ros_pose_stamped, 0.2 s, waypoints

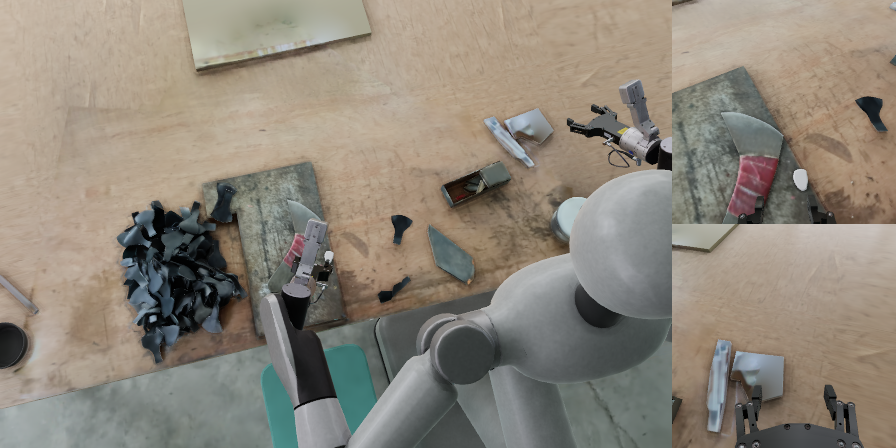R 461 -332 130, 80 22 -56, 26 -96 -1, 69. L 281 409 85, 51 -28 -81, -50 -87 -1, 50. Camera -23 440 1379, 28 -8 -96, -26 -97 0
right_pose: {position: {x: 0.4609, y: -0.3322, z: 0.1298}, orientation: {x: -0.875, y: -0.115, z: -0.465, w: 0.068}}
right_gripper: {position: 0.0694}
left_pose: {position: {x: 0.2812, y: 0.4091, z: 0.0849}, orientation: {x: 0.919, y: -0.247, z: 0.297, w: 0.073}}
left_gripper: {position: 0.0501}

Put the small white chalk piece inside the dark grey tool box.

left_pose: {position: {x: 0.2843, y: 0.3822, z: 0.0575}, orientation: {x: 0.926, y: -0.253, z: 0.271, w: 0.074}}
left_gripper: {position: 0.0447}
